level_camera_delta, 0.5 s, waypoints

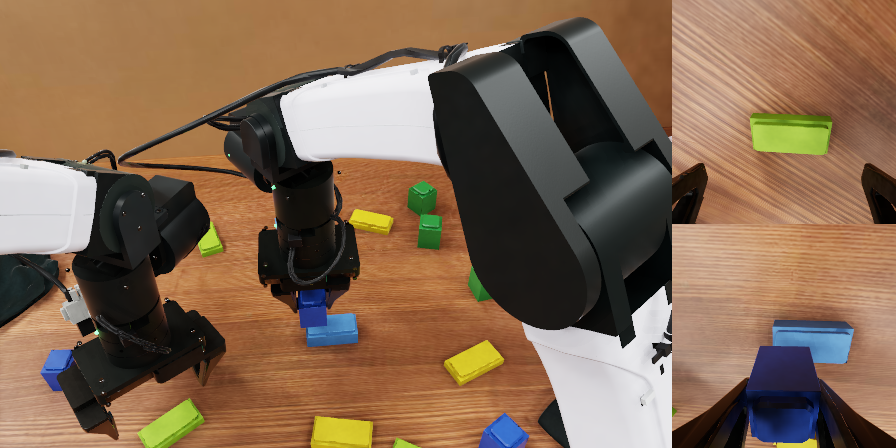R -42 470 396, -1 100 3, 100 1 9, 31. L -195 487 283, -3 100 -8, 76 8 65, 93. Camera 543, -2 66 75, 100 3 0

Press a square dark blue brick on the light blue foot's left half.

R501502504498500500490 L500500500500500500501
